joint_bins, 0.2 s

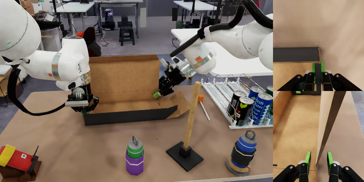R joints -2 42 16 -86 49 120 -113, 682 -107 41, -7 78 -62, 100 8 -1, 41. L joints -39 15 20 -120 -6 132 163, 545 222 29, -1 0 -100, -4 100 0, 10. Camera -149 53 564, 85 -7 -52, -8 -100 0

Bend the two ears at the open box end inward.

120 122 127 123 127 121 124 120 128 128 128 128 128 128 128 0
